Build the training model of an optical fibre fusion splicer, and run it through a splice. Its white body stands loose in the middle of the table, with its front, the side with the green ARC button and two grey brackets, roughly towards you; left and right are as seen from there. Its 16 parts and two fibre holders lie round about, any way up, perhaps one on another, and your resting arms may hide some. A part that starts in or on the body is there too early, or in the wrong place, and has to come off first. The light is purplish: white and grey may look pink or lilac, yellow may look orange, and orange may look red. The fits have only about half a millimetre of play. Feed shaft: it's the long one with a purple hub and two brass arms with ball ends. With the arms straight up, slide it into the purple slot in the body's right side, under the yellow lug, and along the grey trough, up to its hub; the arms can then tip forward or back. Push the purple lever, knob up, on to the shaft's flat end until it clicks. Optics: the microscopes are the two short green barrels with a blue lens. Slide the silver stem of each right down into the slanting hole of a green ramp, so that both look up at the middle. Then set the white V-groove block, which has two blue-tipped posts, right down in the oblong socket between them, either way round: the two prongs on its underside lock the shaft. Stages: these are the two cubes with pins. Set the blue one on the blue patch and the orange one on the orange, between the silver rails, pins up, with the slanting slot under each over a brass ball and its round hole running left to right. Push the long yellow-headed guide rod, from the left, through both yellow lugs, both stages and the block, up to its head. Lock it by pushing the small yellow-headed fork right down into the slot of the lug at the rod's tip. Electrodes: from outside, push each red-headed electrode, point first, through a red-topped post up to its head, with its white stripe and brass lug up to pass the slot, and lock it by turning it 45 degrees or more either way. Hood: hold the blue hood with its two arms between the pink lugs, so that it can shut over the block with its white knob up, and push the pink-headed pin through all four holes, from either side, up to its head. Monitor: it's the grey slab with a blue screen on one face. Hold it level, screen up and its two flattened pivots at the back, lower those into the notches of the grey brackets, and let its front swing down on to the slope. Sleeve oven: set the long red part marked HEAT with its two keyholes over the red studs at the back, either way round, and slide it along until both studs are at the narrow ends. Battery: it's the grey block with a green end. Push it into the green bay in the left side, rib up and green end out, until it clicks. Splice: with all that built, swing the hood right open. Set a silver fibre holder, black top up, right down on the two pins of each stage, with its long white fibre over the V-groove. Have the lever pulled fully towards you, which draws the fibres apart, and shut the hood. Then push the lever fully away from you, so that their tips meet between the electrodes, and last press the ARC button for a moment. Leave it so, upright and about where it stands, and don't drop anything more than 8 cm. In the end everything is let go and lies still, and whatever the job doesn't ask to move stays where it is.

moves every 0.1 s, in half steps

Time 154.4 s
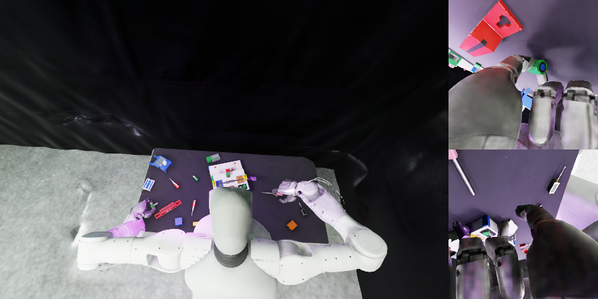C559 R585791348485598490557500418021e635710270 L396827347537587533434500575014e384720272

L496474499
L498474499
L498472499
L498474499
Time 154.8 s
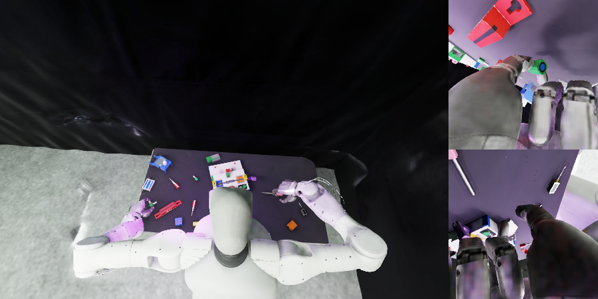C559 R585791348485598490557500418021e635710270 L396822347537587533434500575014e384717267

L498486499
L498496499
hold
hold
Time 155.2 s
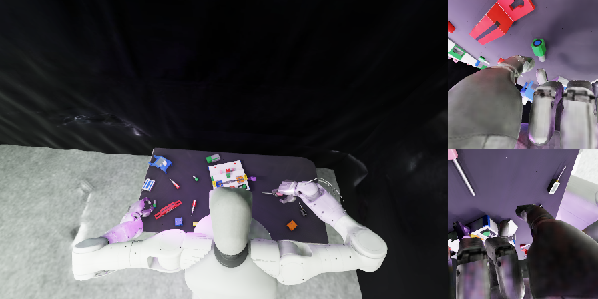C559 R585791348485598490557500418021e635710270 L396820347537587534434499575010e385716266

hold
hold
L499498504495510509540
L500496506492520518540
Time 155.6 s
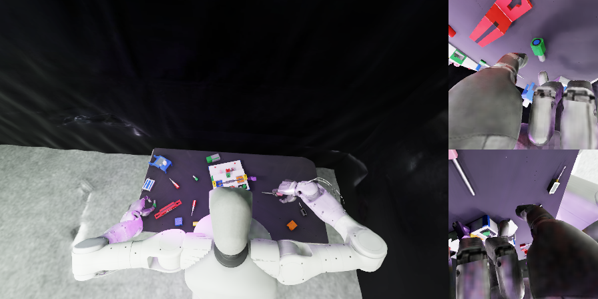C559 R585791348485598490557500418021e635710270 L396820347536588531436499577029e385716265

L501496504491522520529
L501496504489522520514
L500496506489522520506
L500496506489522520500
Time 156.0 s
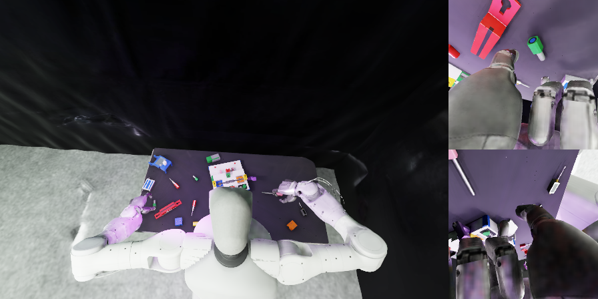C559 R585791348485598490557500418021e635710270 L396819349524596517453496588058e385715265

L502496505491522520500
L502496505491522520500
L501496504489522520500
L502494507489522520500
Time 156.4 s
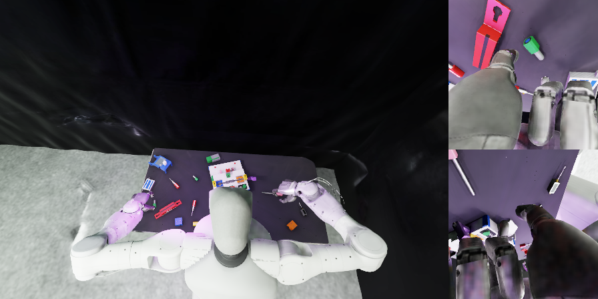C559 R585791348485598490557500418021e635710270 L396818350513599507467497595058e385715266

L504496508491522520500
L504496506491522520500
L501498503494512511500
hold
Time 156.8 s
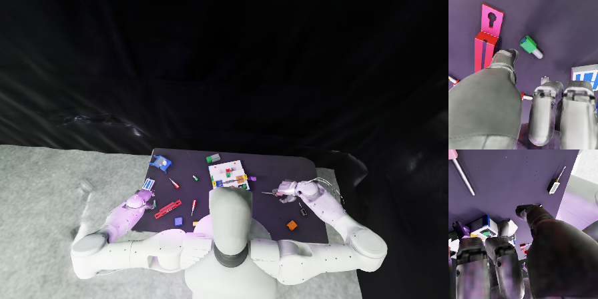C559 R585791348485598490557500418021e635710270 L397817351500600501481499598058e384716267

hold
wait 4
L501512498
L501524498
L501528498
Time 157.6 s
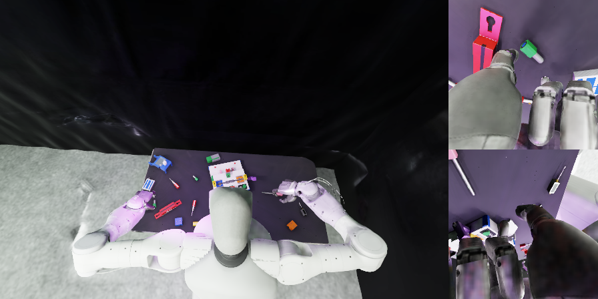C559 R585791348485598490557500418021e635710270 L397821350500600500481500598058e384717269

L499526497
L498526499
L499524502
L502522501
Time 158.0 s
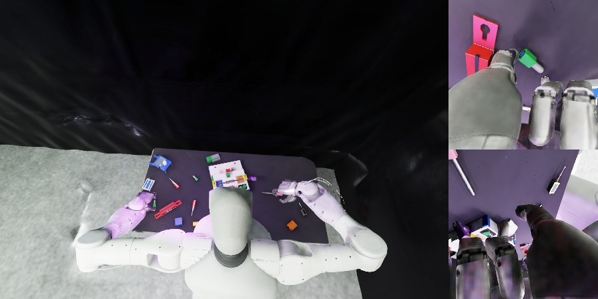C559 R585791348485598490557500418021e635710270 L397826350500600500481500598058e384718272

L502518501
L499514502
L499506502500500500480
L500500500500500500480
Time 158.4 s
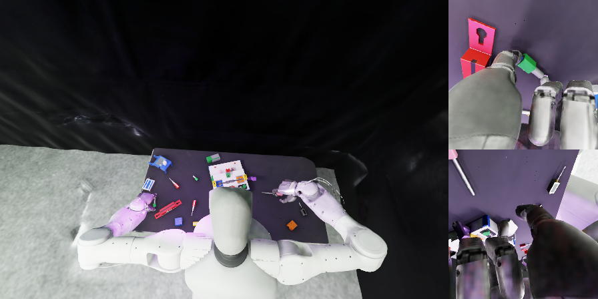C559 R585791348485598490557500418021e635710270 L397829350500600500481500598046e384720274

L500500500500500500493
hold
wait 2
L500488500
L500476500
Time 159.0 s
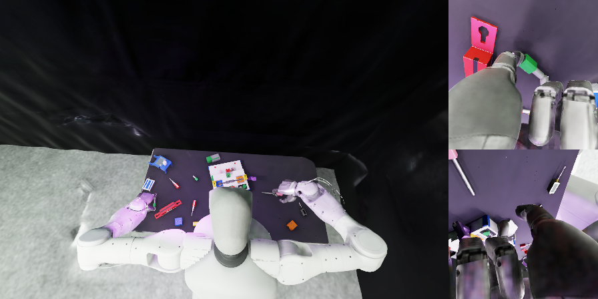C559 R585791348485598490557500418021e635710270 L397827350501600500481500598043e384719273

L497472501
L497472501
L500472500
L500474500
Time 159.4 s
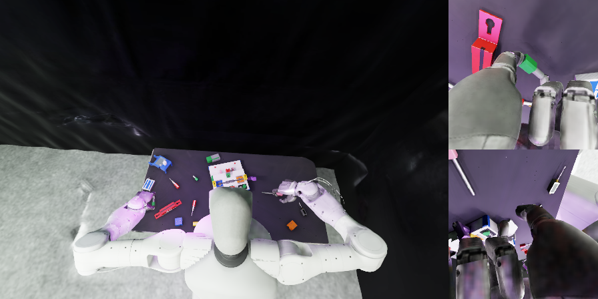C559 R585791348485598490557500418021e635710270 L397821350501600500481500598043e384717269

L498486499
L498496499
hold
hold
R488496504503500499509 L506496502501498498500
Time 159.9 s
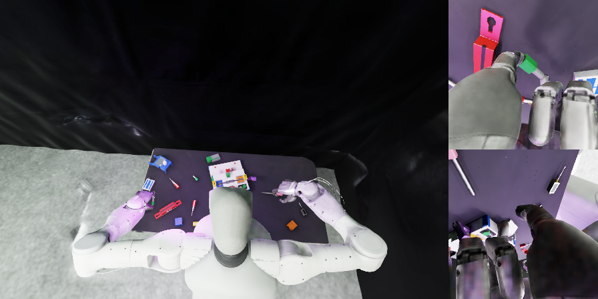C559 R585791348486598490557500418023e635709271 L397820350501600500481500598043e384716268

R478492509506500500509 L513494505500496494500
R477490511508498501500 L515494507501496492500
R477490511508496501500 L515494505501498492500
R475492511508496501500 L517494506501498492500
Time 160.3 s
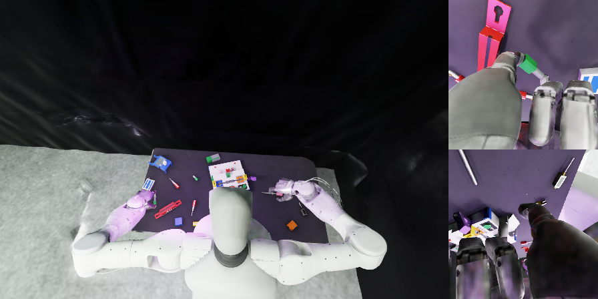C559 R580789350486599495558504419029e635708272 L400819351506600500479501598043e384716268

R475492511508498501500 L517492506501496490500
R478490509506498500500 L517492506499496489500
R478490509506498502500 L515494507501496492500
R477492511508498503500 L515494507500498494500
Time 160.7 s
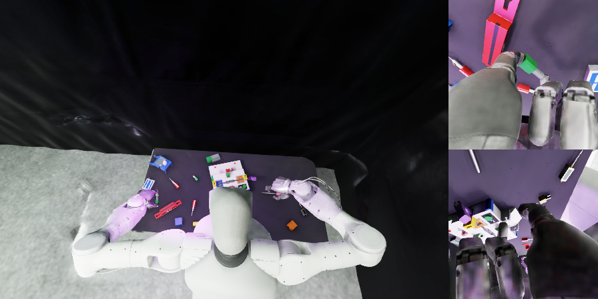C559 R575787352485599500560509420029e634707274 L403817352513599501476502597043e384716268

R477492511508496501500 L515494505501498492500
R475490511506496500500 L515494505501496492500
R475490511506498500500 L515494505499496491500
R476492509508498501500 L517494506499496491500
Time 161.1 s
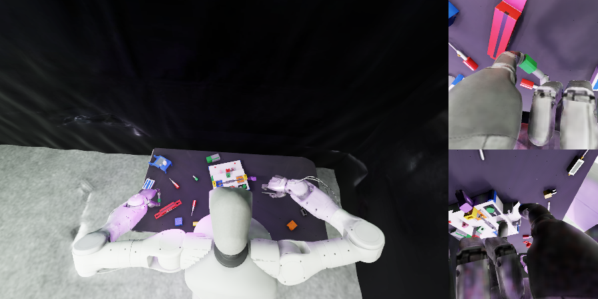C559 R570785355484599505561514422029e634705277 L406816353519598501474504597043e384717268

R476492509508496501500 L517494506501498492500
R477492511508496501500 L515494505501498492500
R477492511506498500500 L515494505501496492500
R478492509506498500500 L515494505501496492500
